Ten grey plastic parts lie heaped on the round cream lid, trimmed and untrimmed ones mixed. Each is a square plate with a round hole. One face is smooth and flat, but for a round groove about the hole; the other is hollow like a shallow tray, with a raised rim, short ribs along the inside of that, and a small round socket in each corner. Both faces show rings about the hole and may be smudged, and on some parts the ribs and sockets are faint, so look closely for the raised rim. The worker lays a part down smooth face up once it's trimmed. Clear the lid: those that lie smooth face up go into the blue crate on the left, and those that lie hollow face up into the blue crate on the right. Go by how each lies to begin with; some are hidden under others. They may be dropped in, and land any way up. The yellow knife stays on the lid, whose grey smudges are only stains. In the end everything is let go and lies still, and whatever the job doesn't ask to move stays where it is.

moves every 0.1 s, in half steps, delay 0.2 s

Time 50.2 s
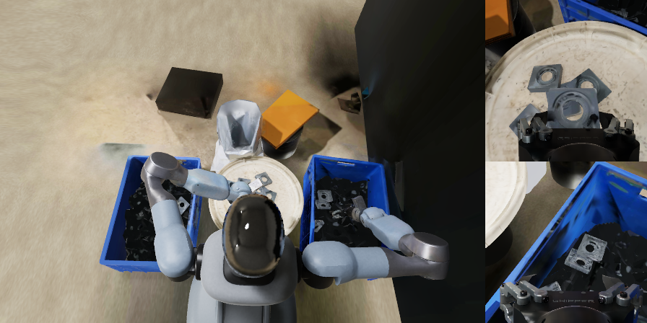C561 R633850374488589543593494537097e648714287 L522834392531587539555517418075e423723363

R416496509492506500500 L434512494498488496490e448488475
R417494513494504500500 L434510496498488496490
R419496511492504500500 L434512494498486496490
R417498511492506498500 L431512492498486496490
R419496513494504498500 L433512492498488496490
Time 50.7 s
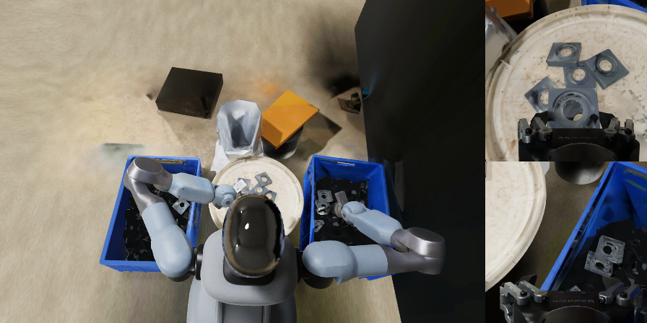C561 R615850376493592538595495531097e648716291 L505837391530586541565513425075e409721356

R418496509492504500500 L433512492498488496490
R420496509492506500500 L433514492498488496490
R421496511494504498500 L435514492496488496490e447510449
R420496509494504498500 L434512494498488496490e446510443
R420498509492504498500 L434510494498488496490
